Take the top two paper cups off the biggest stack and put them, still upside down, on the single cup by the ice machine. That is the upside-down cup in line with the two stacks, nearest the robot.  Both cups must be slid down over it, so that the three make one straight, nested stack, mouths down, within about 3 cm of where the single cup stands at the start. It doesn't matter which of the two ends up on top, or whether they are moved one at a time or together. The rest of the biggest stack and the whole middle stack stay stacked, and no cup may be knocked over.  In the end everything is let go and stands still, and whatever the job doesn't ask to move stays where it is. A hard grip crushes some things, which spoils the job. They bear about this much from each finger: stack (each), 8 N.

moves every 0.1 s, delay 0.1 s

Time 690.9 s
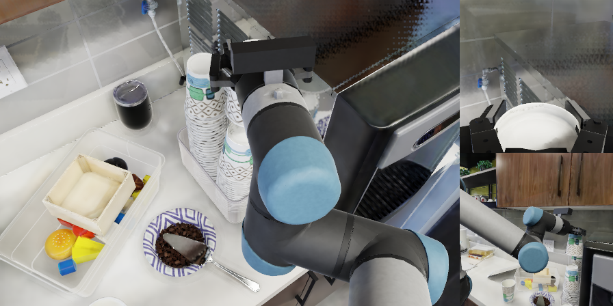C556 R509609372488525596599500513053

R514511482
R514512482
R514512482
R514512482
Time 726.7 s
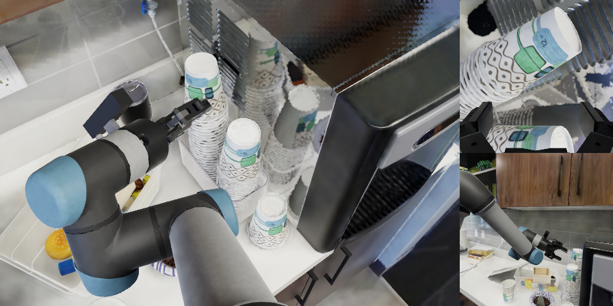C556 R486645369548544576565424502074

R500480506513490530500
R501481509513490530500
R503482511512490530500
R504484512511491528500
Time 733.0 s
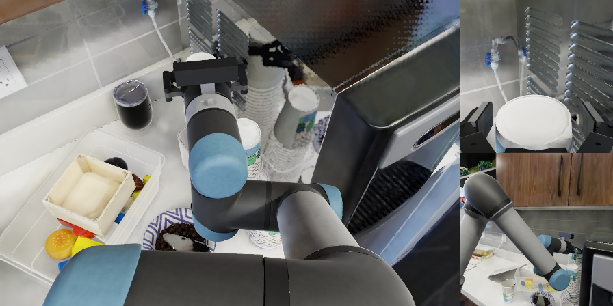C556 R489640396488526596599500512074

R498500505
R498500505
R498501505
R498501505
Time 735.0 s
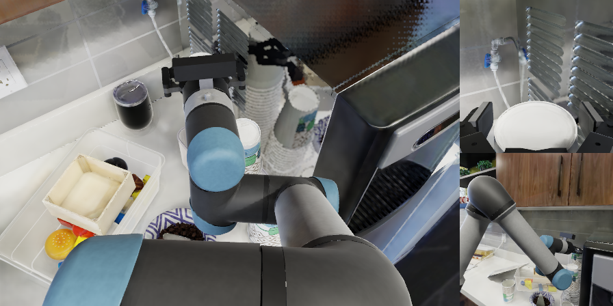C556 R488640399488526596599500512068

R500500500500500500493
R500499500
R500493500
R500487500
R500481500
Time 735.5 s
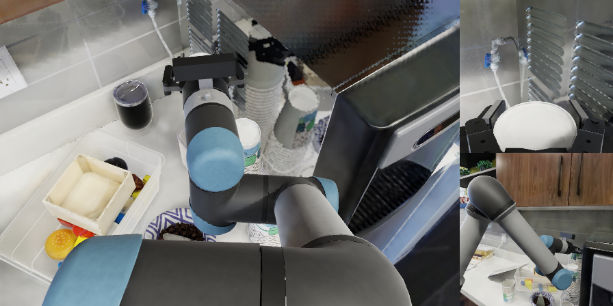C556 R488640399488526596599500512054

R500476500
R500473500
R500472499
R500471499
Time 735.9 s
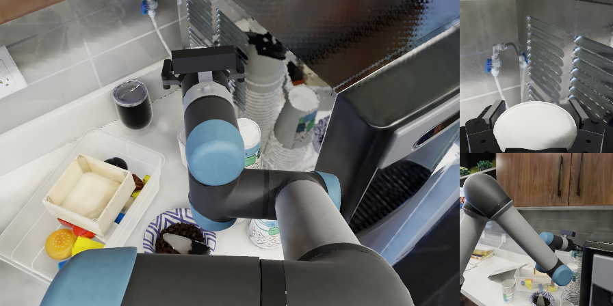C556 R488636399488527596599500512054

R500472499
R500472500
R500472500
R500471500
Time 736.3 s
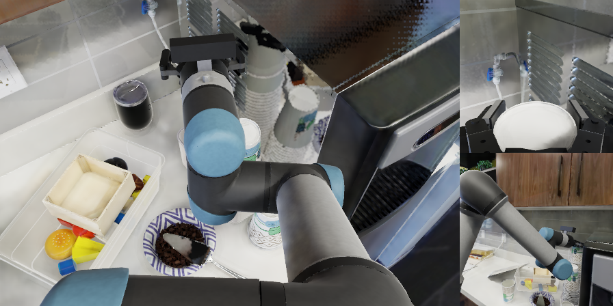C556 R488630399488527596599500512054

R500470500
R500470500
R500470499
R500470499
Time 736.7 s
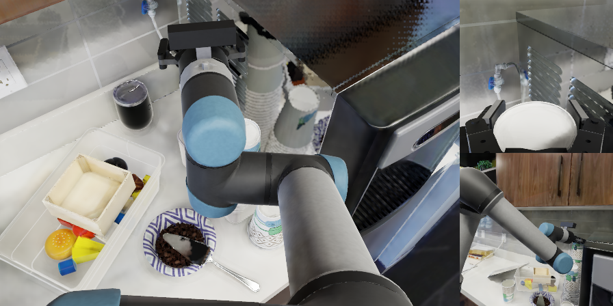C556 R488625399488527596599500512054

R500471499
R500471499
R500471500
R500471500
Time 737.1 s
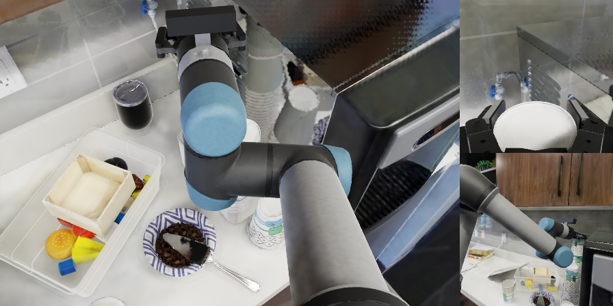C556 R488619399488527596599500512054

R500470500
R500471499
R500477499
R500483499
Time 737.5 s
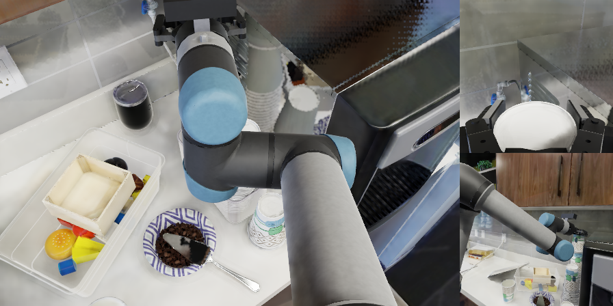C556 R488613399488527596599500512054

R500488499
R500492499
R500494499
R500496500
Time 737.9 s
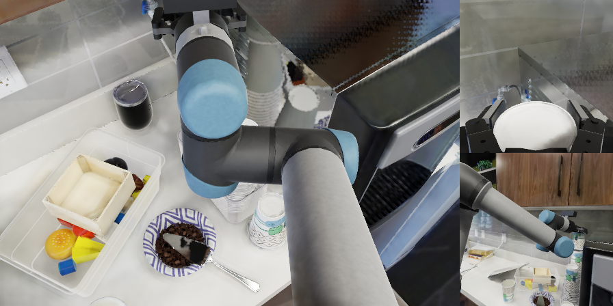C556 R488610399488527596599500512054

hold
hold
hold
R500502500
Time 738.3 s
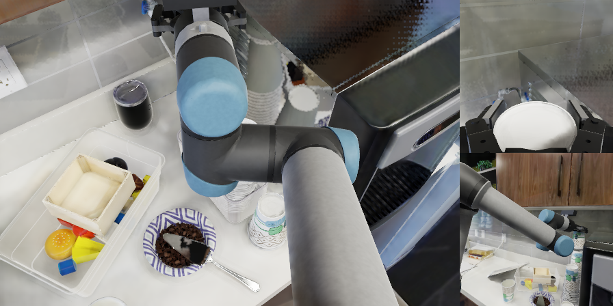C556 R488609399488526596599500512054

R500502500
R500502500
R500502500
R500502500
R500503500
R504503495
R507502491
R511502486
R514500483
R515498481
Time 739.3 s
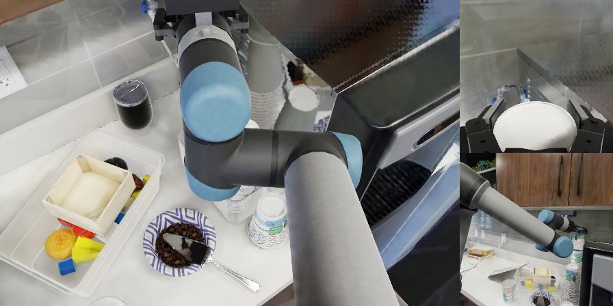C556 R489610397488526596599500512054

R516498480
R516497480
R516497480
R516497480
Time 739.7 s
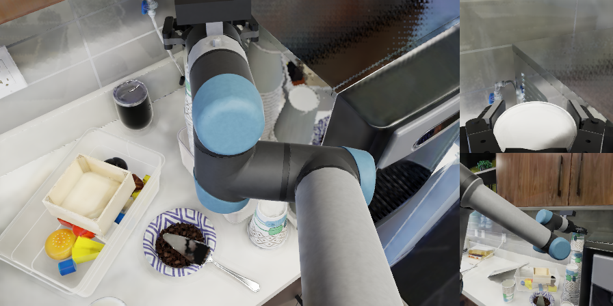C556 R492610393488526596599500512054

R516497480
R516497480
R517497480
R517498480
